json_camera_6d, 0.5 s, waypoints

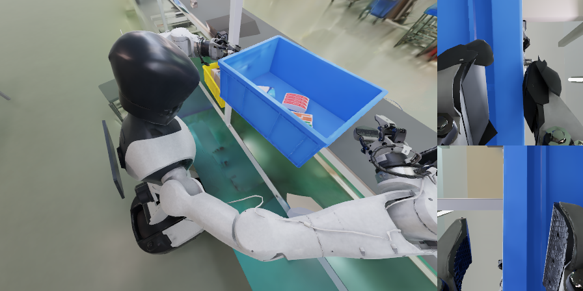R 428 -63 430, 15 -84 52, 0 52 85, 42. L 76 -373 623, 95 25 -18, -2 -51 -86, 16. Camera 1054, 0 -52 -85
{"right": {"position": [0.428, -0.063, 0.430], "rotation": [0.988, 0.129, -0.082, 0.002, 0.522, 0.853], "gripper": 0.042}, "left": {"position": [0.076, -0.373, 0.623], "rotation": [0.304, -0.823, 0.480, -0.025, -0.511, -0.859], "gripper": 0.016}}

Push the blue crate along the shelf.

{"right": {"position": [0.441, -0.081, 0.443], "rotation": [0.986, 0.144, -0.081, -0.007, 0.527, 0.850], "gripper": 0.042}, "left": {"position": [0.076, -0.373, 0.623], "rotation": [0.303, -0.823, 0.481, -0.024, -0.511, -0.859], "gripper": 0.000}}
